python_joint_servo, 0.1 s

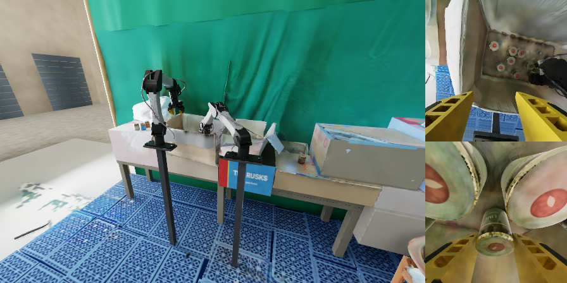R joints 46 158 112 -50 -2 30, 308 58 173, -11 -4 -99, 27 -96 1, 48. L joints 7 87 72 -60 0 0, 321 317 479, 27 4 -96, 14 -99 0, 64. Camera -818 -370 767, 88 30 -38, 32 -95 0
right.servo_j([0.803, 2.764, 1.957, -0.867, -0.041, 0.526])
right.gripper.move(0.048)
left.servo_j([0.129, 1.514, 1.264, -1.043, 0.000, -0.005])
left.gripper.move(0.064)

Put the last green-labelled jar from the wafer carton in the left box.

right.gripper.move(0.039)
